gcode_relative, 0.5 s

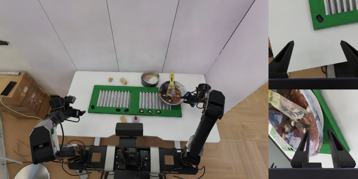R 404 -368 83, 38 44 -81, -53 -62 -58, 37. L 257 368 184, 56 -11 -82, -19 -98 0, 96. Camera -117 -37 1054, 53 3 -85, 3 -100 -2

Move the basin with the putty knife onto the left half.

T1 G91 G1 X1.6 Y2.4 Z-2.0 A0.0 B-0.4 C0.1 S15.2
T2 G91 G1 X0.0 Y0.0 Z0.0 A0.0 B0.0 C0.0 S97.4
